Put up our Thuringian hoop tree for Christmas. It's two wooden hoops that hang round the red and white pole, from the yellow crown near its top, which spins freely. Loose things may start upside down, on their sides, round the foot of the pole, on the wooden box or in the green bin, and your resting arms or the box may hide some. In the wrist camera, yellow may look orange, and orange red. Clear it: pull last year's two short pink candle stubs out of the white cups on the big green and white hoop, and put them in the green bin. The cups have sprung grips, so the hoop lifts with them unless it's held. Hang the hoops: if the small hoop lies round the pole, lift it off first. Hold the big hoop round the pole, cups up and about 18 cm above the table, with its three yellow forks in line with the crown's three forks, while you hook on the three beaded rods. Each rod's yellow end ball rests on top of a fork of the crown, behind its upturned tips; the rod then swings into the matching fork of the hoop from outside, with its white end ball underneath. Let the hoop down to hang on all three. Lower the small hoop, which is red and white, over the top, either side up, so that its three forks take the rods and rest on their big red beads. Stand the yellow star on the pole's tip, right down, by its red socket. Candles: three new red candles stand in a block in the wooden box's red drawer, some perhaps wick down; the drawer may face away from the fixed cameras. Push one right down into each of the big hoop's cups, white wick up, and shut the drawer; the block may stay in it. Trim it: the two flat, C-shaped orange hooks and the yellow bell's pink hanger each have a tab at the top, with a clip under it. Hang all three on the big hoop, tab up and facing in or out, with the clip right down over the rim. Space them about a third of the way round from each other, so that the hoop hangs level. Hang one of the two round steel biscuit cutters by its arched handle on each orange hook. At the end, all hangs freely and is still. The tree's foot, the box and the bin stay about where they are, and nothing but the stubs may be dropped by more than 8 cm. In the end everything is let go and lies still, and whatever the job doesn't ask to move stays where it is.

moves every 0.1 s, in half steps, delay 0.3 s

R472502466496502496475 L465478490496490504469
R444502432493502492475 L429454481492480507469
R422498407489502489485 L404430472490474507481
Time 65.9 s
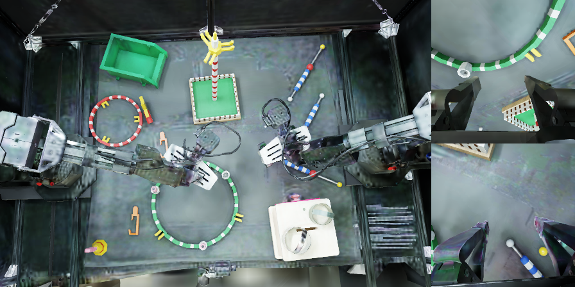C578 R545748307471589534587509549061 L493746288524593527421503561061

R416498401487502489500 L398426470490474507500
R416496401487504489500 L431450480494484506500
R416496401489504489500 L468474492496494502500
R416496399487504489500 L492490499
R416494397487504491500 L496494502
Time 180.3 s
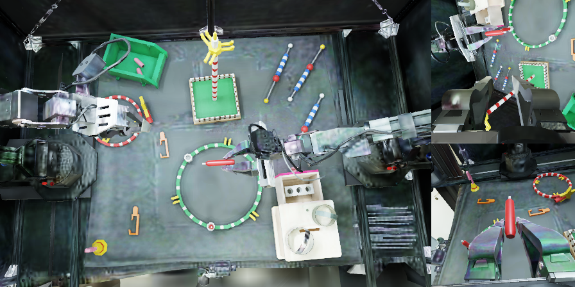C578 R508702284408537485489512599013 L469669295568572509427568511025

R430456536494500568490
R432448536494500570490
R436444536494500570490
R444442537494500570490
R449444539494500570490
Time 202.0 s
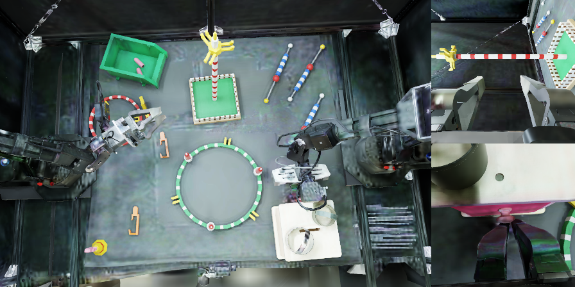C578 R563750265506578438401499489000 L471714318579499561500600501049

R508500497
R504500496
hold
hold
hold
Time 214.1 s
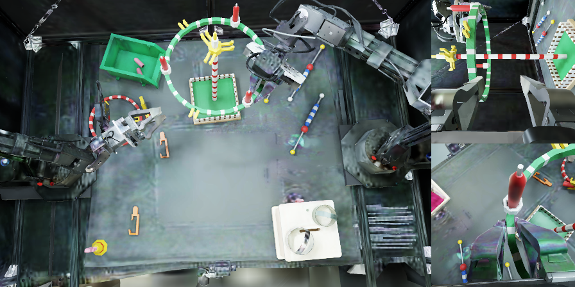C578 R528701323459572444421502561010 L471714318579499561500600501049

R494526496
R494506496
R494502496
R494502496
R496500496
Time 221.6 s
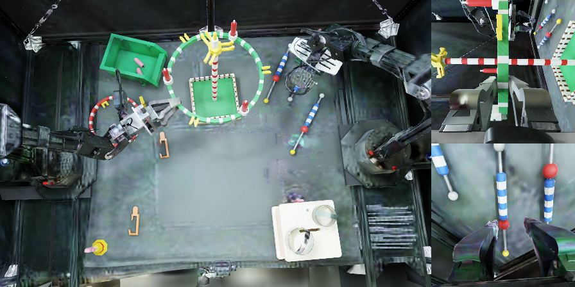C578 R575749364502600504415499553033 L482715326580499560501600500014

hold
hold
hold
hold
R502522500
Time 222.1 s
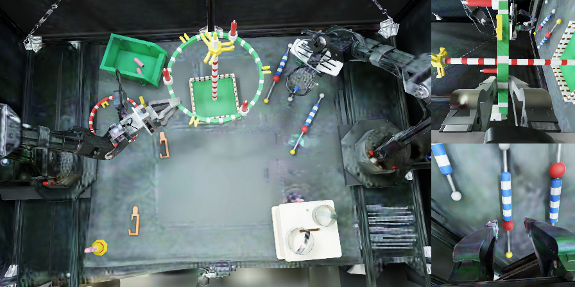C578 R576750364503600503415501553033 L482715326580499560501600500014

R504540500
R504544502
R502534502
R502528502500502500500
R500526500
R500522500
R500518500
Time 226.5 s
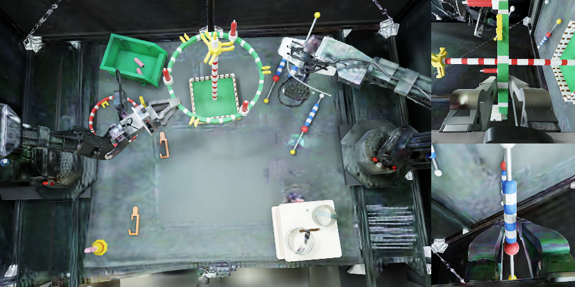C578 R559714358497592539407483532012 L482715326580499560501600500014

R436452494522494505490
R437458486518494505490
R439462482516494505490
R441466480516494507490
R441466478518494507490
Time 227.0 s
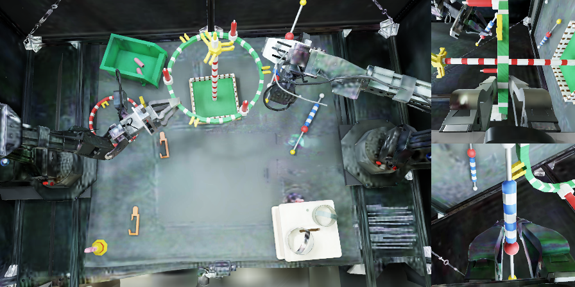C578 R546700355490583555406474523012 L482715326580499560501600500014

R432466468520494507490
R425462457522492507490
R414458438523490509490
R406456426525490512490
R403458414527488514490
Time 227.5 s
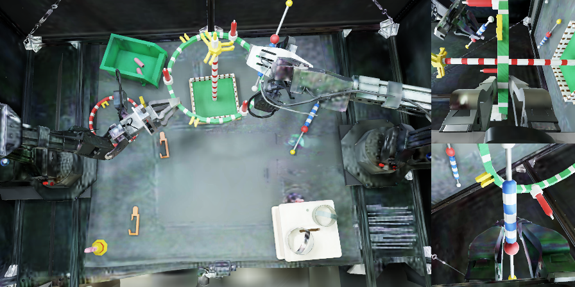C578 R533694350486575565407468516012 L482715326580499560501600500014

R406462408527486514490
R404468406525484514490
R402472406523484515490
R405484416519482515490
R409490422515482513490
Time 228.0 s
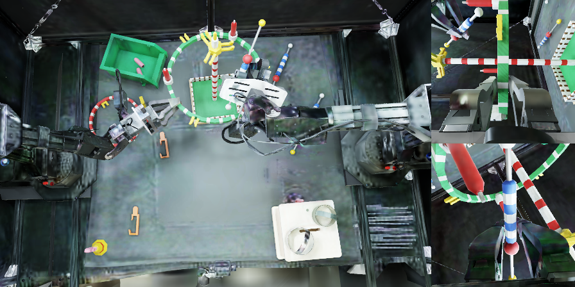C578 R517689334477562575408461505012 L482715326580499560501600500014

R417500443511482511490
R425504457507484510490
R430508466507484508490
R432506466505484508490
R454496473503488508490
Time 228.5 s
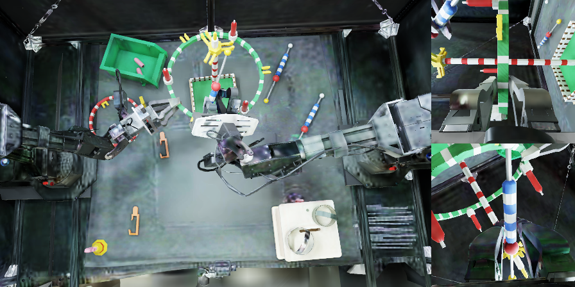C578 R499690319465552578411456490012 L482715326580499560501600500014

R473488480501492508490
R487482487502496506490
R489480487502496506490
R491480489502498506490
R491480489502498506490
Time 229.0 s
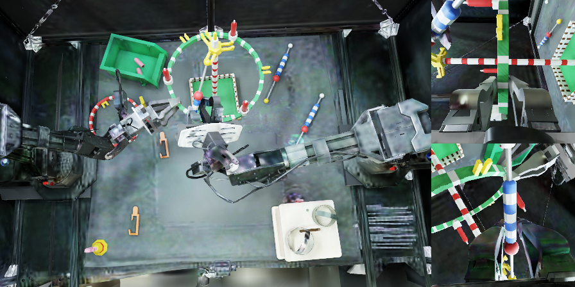C578 R491694316459549577413455482012 L482715326580499560501600500014

R495486490
R496492494
R498494498
hold
hold
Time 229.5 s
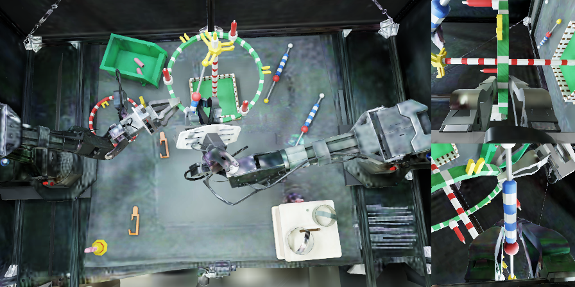C578 R489692314457548577414453481012 L482715326580499560501600500014

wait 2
R503500510
R509502521
R509502519
R512502525502500498490
R512496527
R514498527504502498490
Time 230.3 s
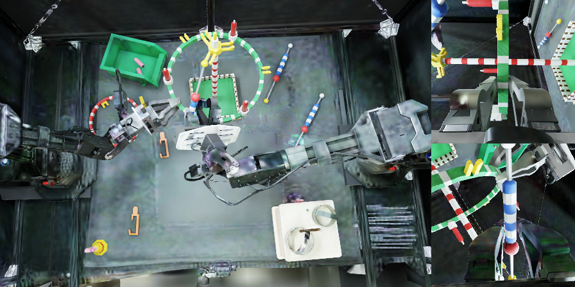C578 R489693315456548576414453480012 L482715326580499560501600500014

R513496523
R511498519
R513498519
R515498523
R513496523
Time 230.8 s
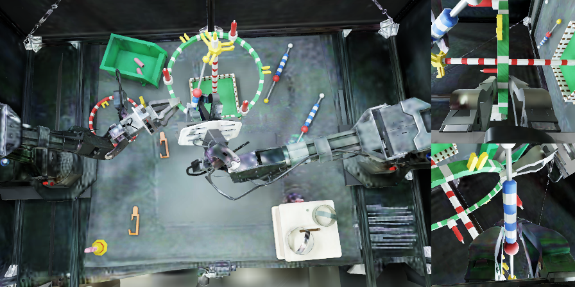C578 R490693317457547577414454479012 L482715326580499560501600500014

R513498523
R511498519
R511496515
R509496513
R509498511
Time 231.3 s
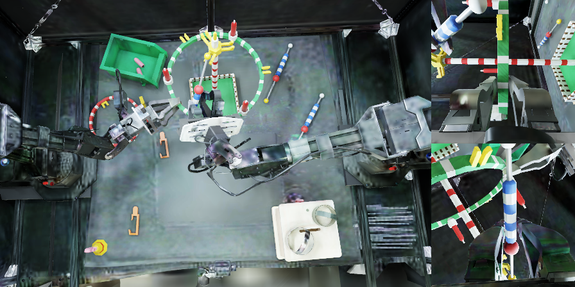C578 R491693319457546577414454479012 L482715326580499560501600500014

R509498511
R509498513
R505498508
R504500504
hold
hold
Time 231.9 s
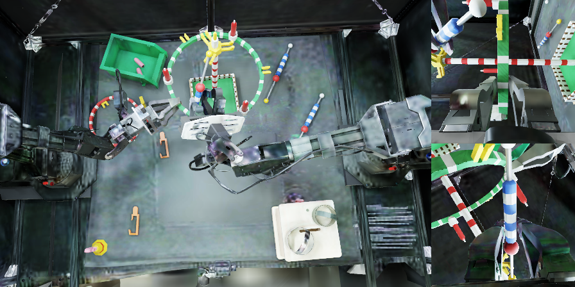C578 R492693321457546577414454480012 L482715326580499560501600500014

hold
R500506500
R500512498
R498516498
R498518500
R498522496
R496524496
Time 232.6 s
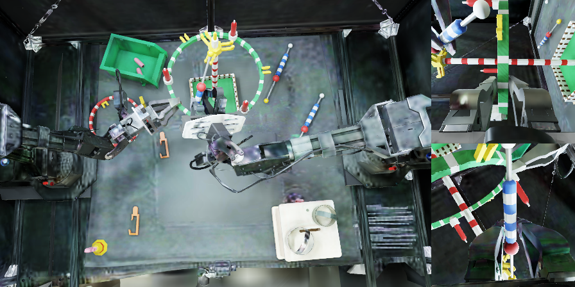C578 R492694321457546578414454480012 L482715326580499560501600500014

R496522498
R496516498
R498520500506498494490
R500522504510498493490
R500522504510498493490
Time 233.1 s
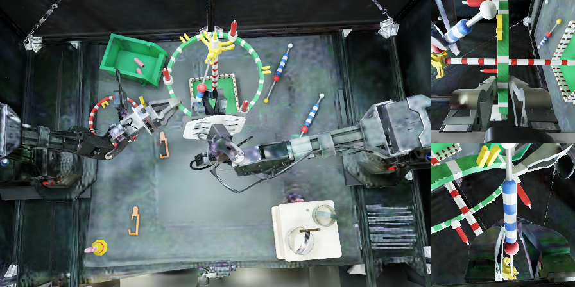C578 R492695321457546578414452480012 L482715326580499560501600500014

R500522504510500493490
R500524504510498493490
R500522504508500493490
R500520502508500493490
R500520506510500493490
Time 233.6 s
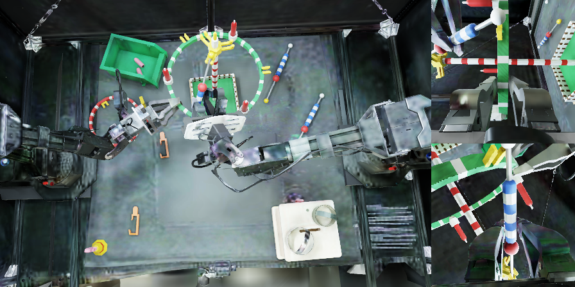C578 R493697322457542580413456477012 L482715326580499560501600500014

R500518504508498495490
R498516500504498494490
R498514500
R498514498
R498514500
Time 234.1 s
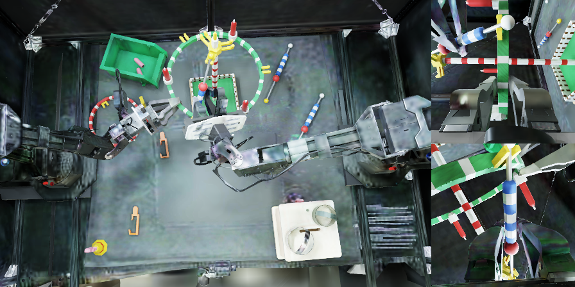C578 R494698323458539582412459474012 L482715326580499560501600500014

R498514500
R498512500
R498506500
R500504500
hold
hold
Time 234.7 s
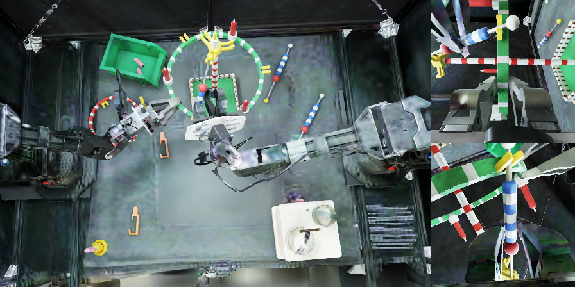C578 R493699323458539582412460474012 L482715326580499560501600500014

hold
R500502500500502500518
R500502500500500500518
R500500500500500500515
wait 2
R500496500
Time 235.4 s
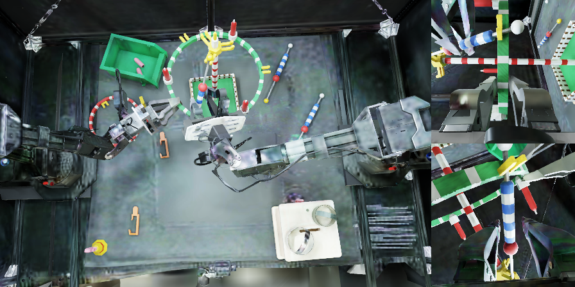C578 R493700324459539582412461474027 L482715326580499560501600500014

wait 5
R509488479
R521480459
R528470442
R530466430
R564510444490506497509
R597552458479514491509
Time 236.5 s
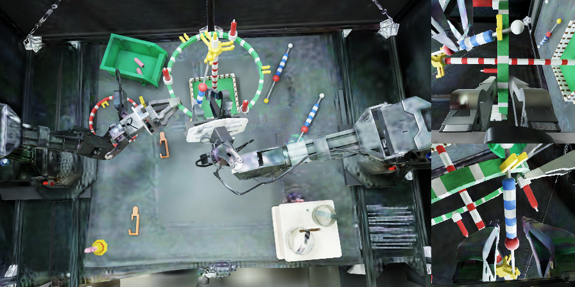C578 R496698320460539583411461475028 L482715326580499560501600500014

R610574467473520488506
R610574471473520488500
R598568478475520488500
R587562485477518491500
R584564497477520489500
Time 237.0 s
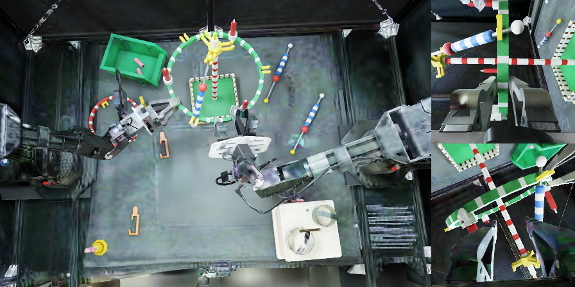C578 R514707311471552580407464489037 L482715326580499560501600500014

R584566507477520489500
R591576524475524486500
R598582536473528486500
R612588537471532486500
R622592532469534484500
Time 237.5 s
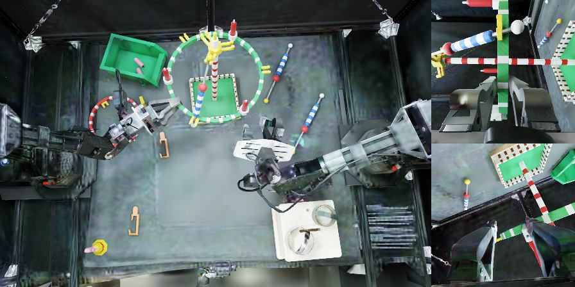C578 R531719311486566573404472507037 L482715326580499560501600500014

R631592522469534484500
R635592517469534484500
R639588517469534484500
R641584521469534484500
R595556514481522489500
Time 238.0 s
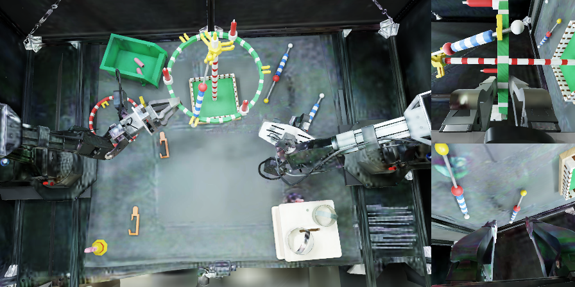C578 R556738318509581557407486534037 L482715326580499560501600500014

R546528505490510493500
R516514495496502496500
R510510497
R510508497
R510508497
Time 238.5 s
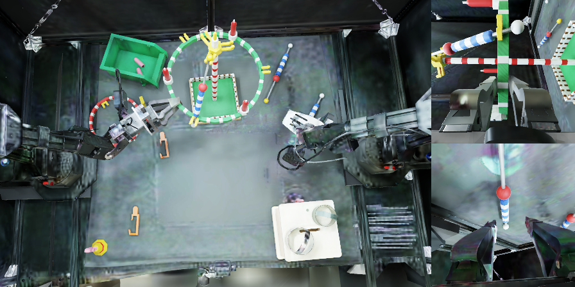C578 R575749322523588542414498550037 L482715326580499560501600500014

R508506499
R506504498
R504504498
hold
hold
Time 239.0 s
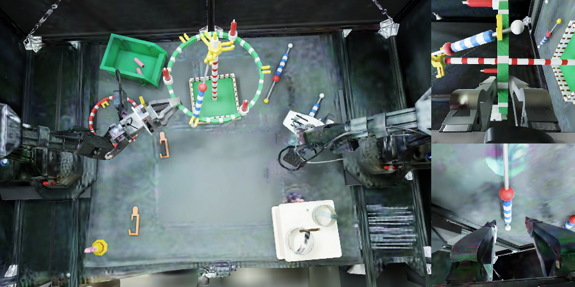C578 R576750322524588541414499551037 L482715326580499560501600500014

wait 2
R503520508
R505534516500498500500
R509540521
R507530516
R505524514
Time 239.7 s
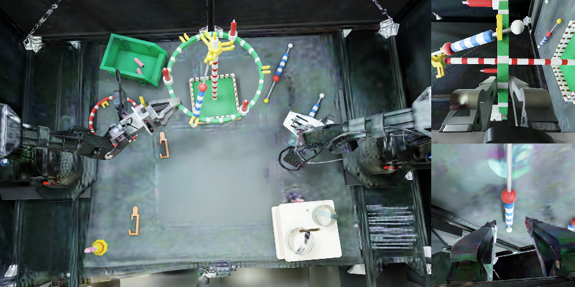C578 R577753322524588541413501550037 L482715326580499560501600500014

R505520512
R507520512
R505516510
R503514508
R503510508
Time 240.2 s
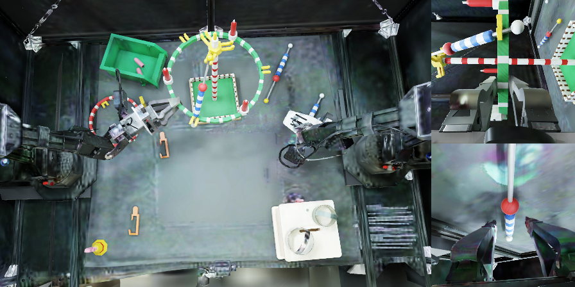C578 R578759325524588541413501550037 L482715326580499560501600500014

R505510508
R505510508
R504510506
R504506504
R504502504
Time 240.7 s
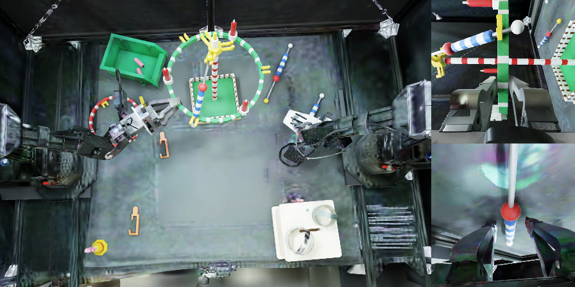C578 R579761326524588541413501550037 L482715326580499560501600500014

R502500502
hold
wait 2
R500500502502500500463
R502500502502500500463
R500500500500500500476
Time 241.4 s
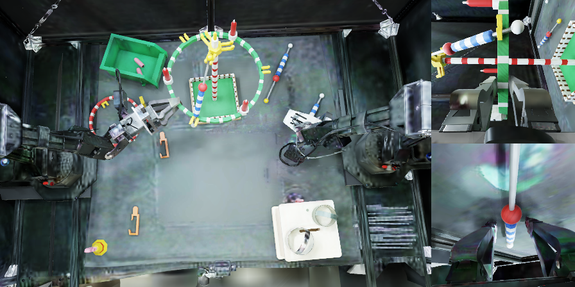C578 R579762327524588541413501550037 L482715326580499560501600500014

R502500500500500500486
R500500500500500500487
R500500500500500500487
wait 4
R500474500
R500448500 L500498500504500500490
R492438501498504502490
R482442505496508506490
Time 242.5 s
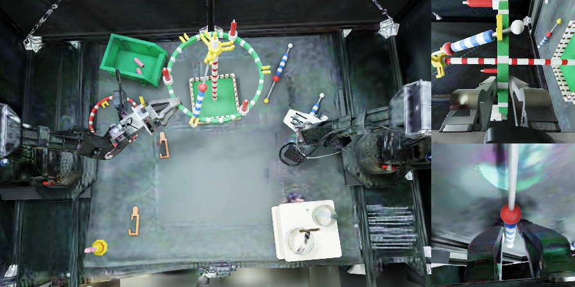C578 R579762327524588542413501550014 L482715326580499560501600500014

R473448508494510508490 L500500502
R471450508493510510490 L500500502504500500490
R453430517487518515490
R436408524479528523490
R426390535472538528490
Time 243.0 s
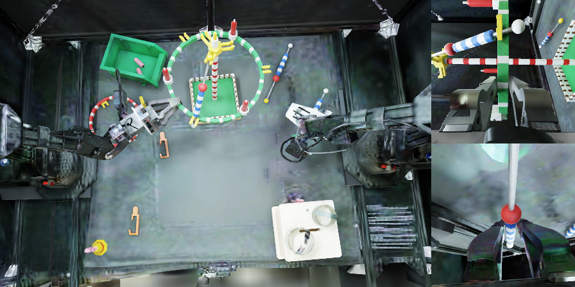C578 R578751328525589538415502552014 L482714326580498560502600501014

R420382537468540532490
R415380539466540534490
R413378541466540534490
R417378541466540534490
R423376541466538534490
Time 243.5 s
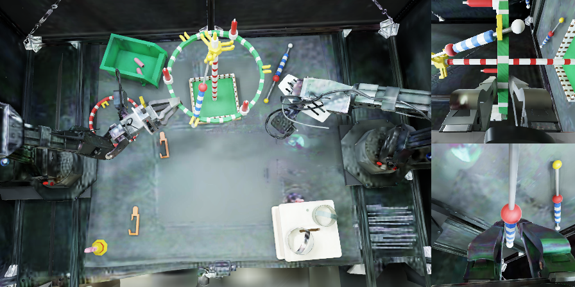C578 R566732334518597516429502570014 L482714326580497560502600503014

R425374541466536536490
R425372543468536536490
R413384543466536534490
R401392544466538532490
R430426528479524523490
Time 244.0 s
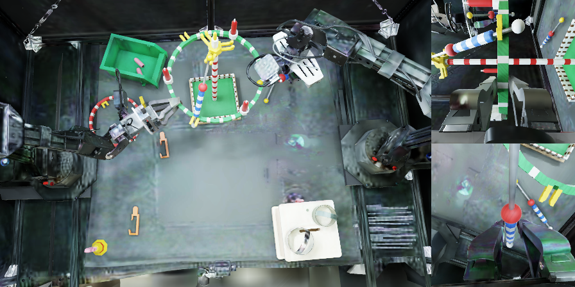C578 R551708342496599487452510587014 L482714326580497560502600503014

R465458512491510513490
R484474503499502508490
R490480501502500506490
R492482501502500506490
R492482501502500506490
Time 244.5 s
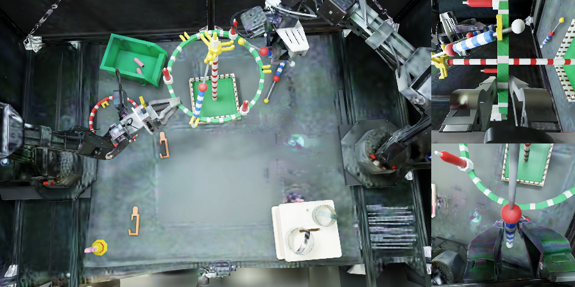C578 R538694348479594472468520592014 L482714326580497560502600503014

R494486502
R498490502
R500494500
hold
hold
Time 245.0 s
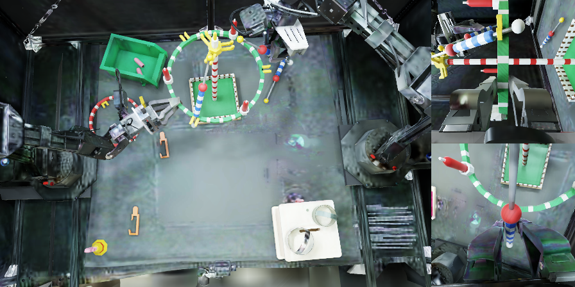C578 R537692348477593472467519592014 L482714326580497560502600503014

hold
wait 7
R490502499
R480504497500502502490
R474506494
R474508492498500502490
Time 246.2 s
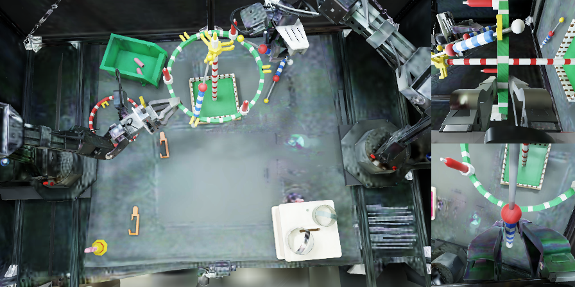C578 R537692348476593473467519593014 L482714326580497560502600503014

R475510490
R480512493
R482510493496498500490
R482512495
R482510495
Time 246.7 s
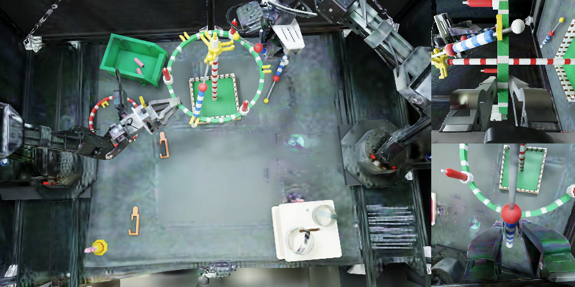C578 R533691348474593473469518593014 L482714326580497560502600503014

R482512493498498500490
R482510493
R486510493
R490512495
R490512495
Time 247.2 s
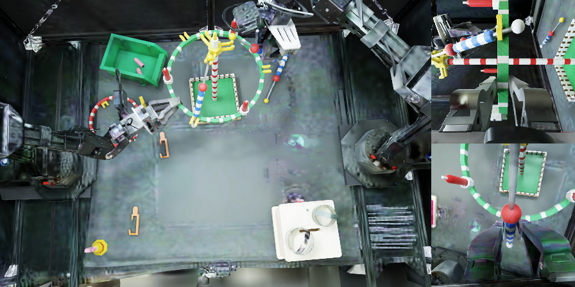C578 R531691348473592473469519593014 L482714326580497560502600503014

R492512496
R492510496
R494508496
R496504498
hold
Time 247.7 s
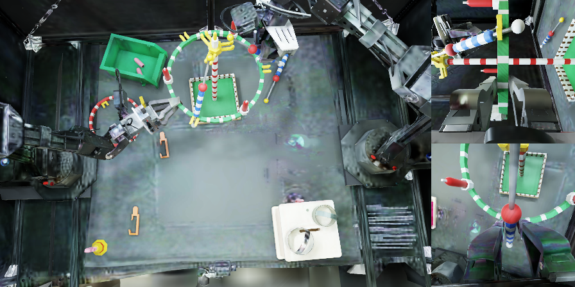C578 R530692348473592472469519593014 L482714326580497560502600503014

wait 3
R502506498
R502512500
R504518500
R506520498
R508522499
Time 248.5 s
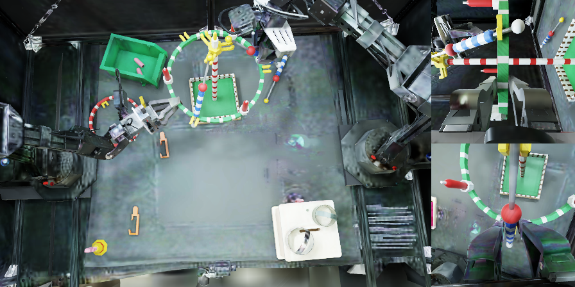C578 R529693347473592472469519593014 L482714326580497560502600503014

R508522499
R508514499
R506506498
R502506498500500504490
R498508498499500510490
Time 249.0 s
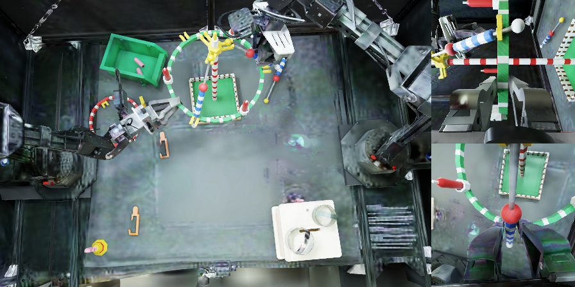C578 R529697348474592472469520593014 L482714326580497560502600503014

R498508498499500510490
R500506498497500510490
R500506498497500510490
R504504500499502508490
R502504500499502508490
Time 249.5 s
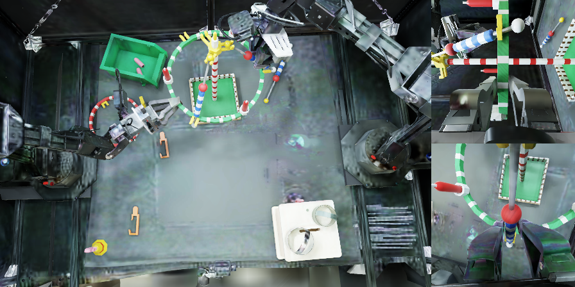C578 R528698347469591471467519592014 L482714326580497560502600503014

R502504500499500508490
R504502502498500506490
R506500502
R508502502
R508500502
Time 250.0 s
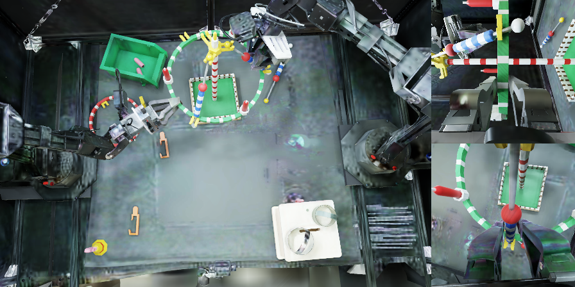C578 R526699346464588470465517592014 L482714326580497560502600503014

R510502503
R508500502
R506500502
R504498502
R504500502
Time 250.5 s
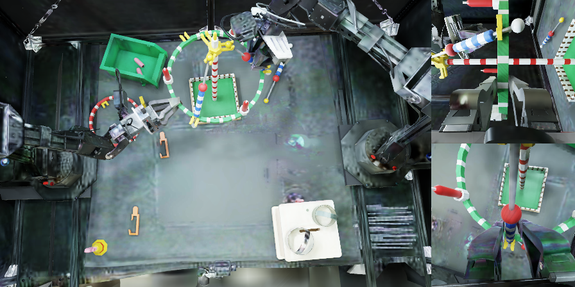C578 R526699346463588469465518592014 L482714326580497560502600503014

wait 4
R502502502500502500518
R502502502500502500518
R500500500502500500515
R496498496
R494498494
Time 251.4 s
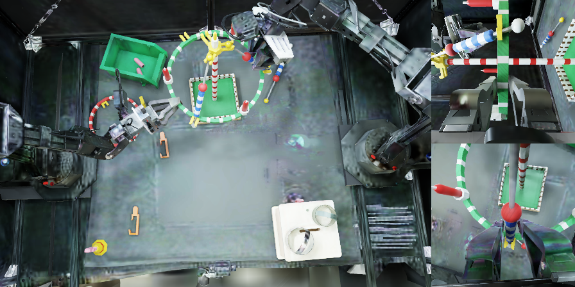C578 R527699347463588469466518592022 L482714326580497560502600503014

R494498496
R494498494
R496498496
R496498496
hold
hold
